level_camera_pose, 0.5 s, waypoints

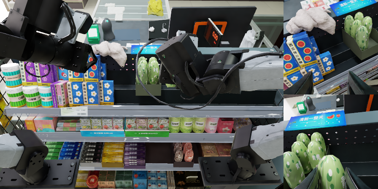R 93 373 477, -10 45 89, 99 15 3, 31. L -144 313 436, 33 64 70, 91 0 -42, 41. Camera 566, 0 72 69, 100 -1 0
R523593369490545589599515503031 L464578359533564570591500458041

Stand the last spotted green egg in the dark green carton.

R520589370488539591599507510027 L462578357537563569588500453040
